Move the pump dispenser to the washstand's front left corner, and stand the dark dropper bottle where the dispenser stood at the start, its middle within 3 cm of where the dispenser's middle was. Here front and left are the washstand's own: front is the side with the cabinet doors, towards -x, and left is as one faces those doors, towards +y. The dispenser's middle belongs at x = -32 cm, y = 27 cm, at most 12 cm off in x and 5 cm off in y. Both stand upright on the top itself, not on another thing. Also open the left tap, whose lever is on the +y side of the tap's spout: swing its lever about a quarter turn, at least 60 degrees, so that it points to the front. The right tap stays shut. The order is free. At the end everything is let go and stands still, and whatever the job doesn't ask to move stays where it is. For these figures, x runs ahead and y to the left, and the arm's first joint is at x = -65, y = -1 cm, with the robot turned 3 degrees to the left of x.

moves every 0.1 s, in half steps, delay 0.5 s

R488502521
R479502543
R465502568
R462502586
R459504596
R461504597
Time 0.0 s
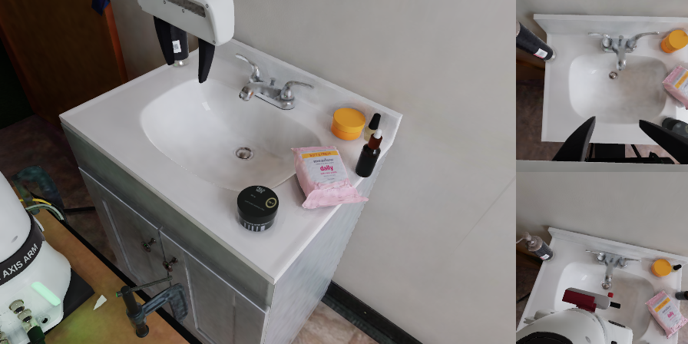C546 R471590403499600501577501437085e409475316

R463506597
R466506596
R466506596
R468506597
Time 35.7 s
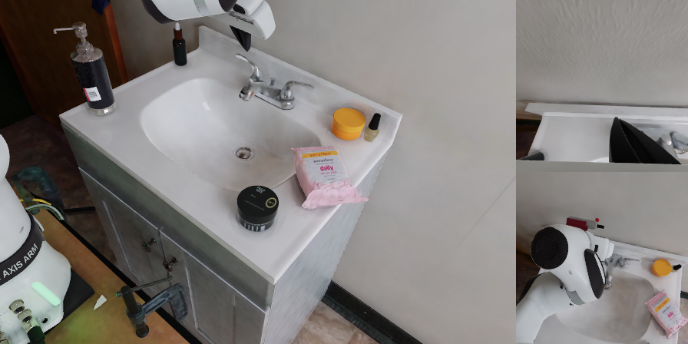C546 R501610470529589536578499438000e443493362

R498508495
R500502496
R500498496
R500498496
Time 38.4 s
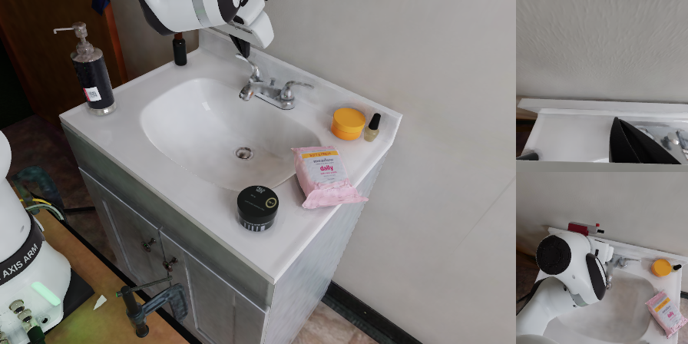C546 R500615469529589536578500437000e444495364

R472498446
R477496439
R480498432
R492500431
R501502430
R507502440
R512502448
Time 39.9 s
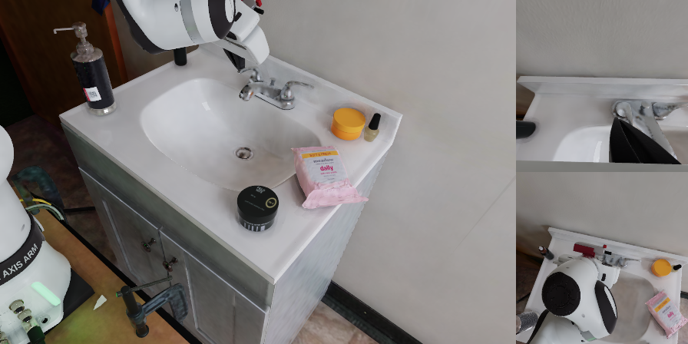C546 R497615451529589536577500436000e440488356

R457430450496500500540
R458442451495498502540
R473464462495498502526
R485480474495498502510
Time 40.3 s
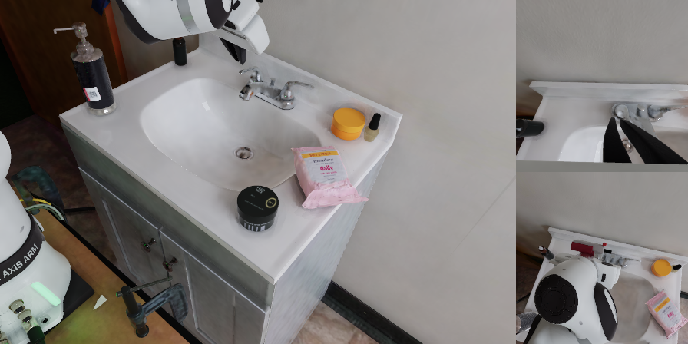C546 R496607451530588538578501437019e438485350

R496492485
R501500492
R504500495
R505500498
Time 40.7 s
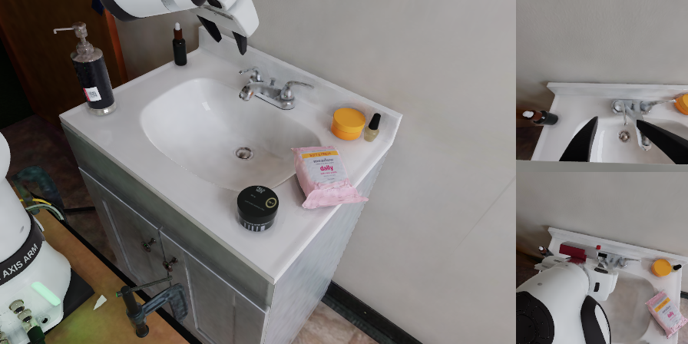C546 R491597447530587538577501437075e432479341

R504498500
R504496502
R505496502
R505496504
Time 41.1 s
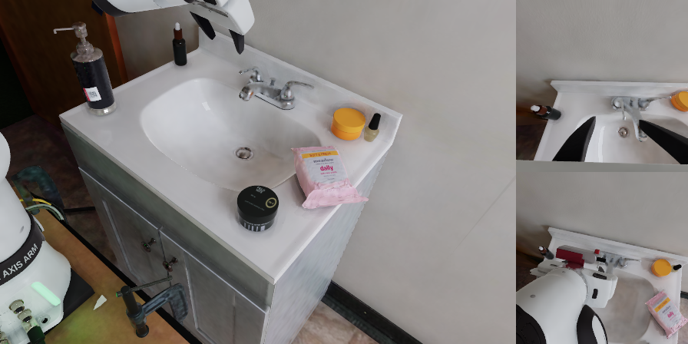C546 R488595444529588538578501437084e430478337

R505498504
R503500503
hold
hold
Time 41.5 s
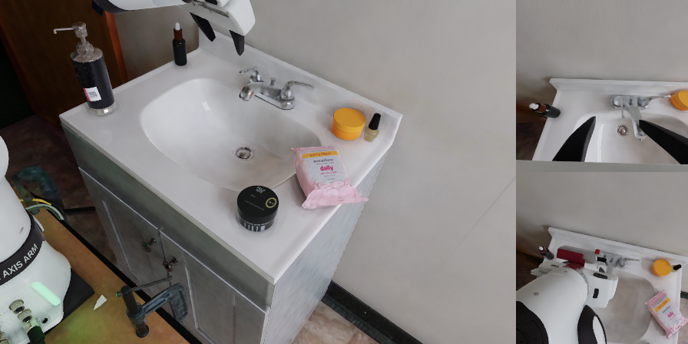C546 R488595443529588537578501437084e430478337

hold
hold
hold
hold
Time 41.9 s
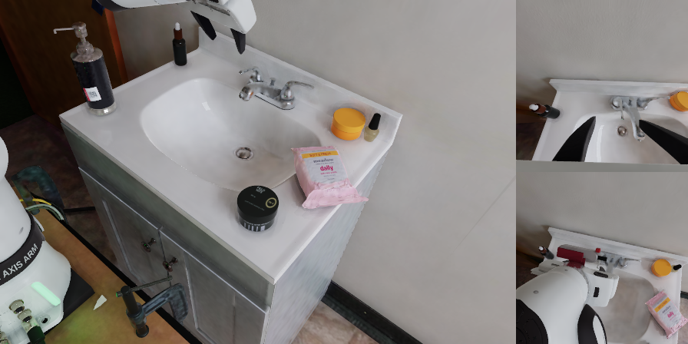C546 R489595443529588537578500437084e430478337

hold
hold
hold
hold
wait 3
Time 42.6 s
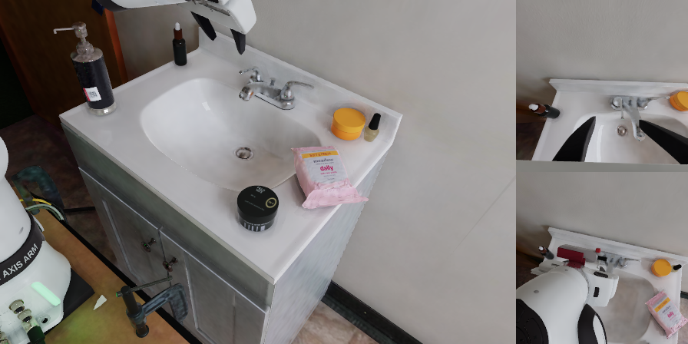C546 R489595443529589536578500437084e430478337

done
